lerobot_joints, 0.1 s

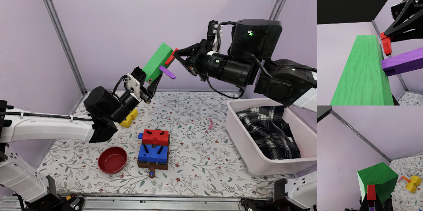R joints 60 80 92 -16 14 49, 247 -40 484, 70 71 -4, 45 -49 -74, 9. L joints -55 89 53 64 -8 32, 271 32 415, 58 -65 49, -50 -76 -42, 44. Camera -172 9 649, 77 2 -64, 2 -100 -1
{"right_j1.pos": 59.8, "right_j2.pos": 79.9, "right_j3.pos": 92.2, "right_j4.pos": -16.1, "right_j5.pos": 14.2, "right_j6.pos": 49.4, "right_grip.pos": 9, "left_j1.pos": -55.1, "left_j2.pos": 88.5, "left_j3.pos": 53.2, "left_j4.pos": 64.1, "left_j5.pos": -7.6, "left_j6.pos": 32.1, "left_grip.pos": 46}

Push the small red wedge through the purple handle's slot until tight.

{"right_j1.pos": 58.9, "right_j2.pos": 80.3, "right_j3.pos": 91.9, "right_j4.pos": -15.5, "right_j5.pos": 13.0, "right_j6.pos": 49.8, "right_grip.pos": 0, "left_j1.pos": -55.1, "left_j2.pos": 88.5, "left_j3.pos": 53.2, "left_j4.pos": 64.1, "left_j5.pos": -7.6, "left_j6.pos": 32.1, "left_grip.pos": 0}
